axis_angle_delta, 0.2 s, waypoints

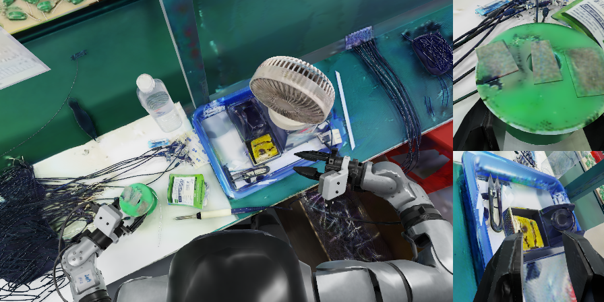R 222 -159 117, 35 84 -40, 77 -2 64, 31. L 167 235 21, 68 -59 -43, -65 -76 1, 53. Camera 109 14 720, 24 -2 -97, -8 -100 0

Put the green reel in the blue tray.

right position: -1.5 -6.7 1.0; rotation: 0.02 -0.30 -0.96 7.8; gripper: 4.4
left position: 0.3 -0.2 3.3; rotation: 0.06 -0.93 -0.37 0.7; gripper: 4.0
